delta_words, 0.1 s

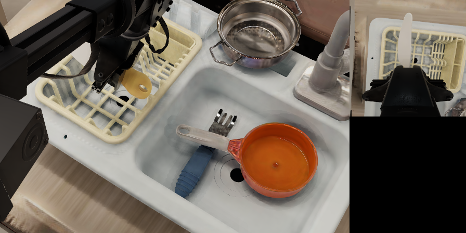R -66 494 363, -25 96 11, 47 2 88, 20. Camera 622, 0 85 52, 100 0 0

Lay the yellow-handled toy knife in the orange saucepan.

R right 31 up 7 near 13 tipaway 1 ccw 1 tipright 1 close 20
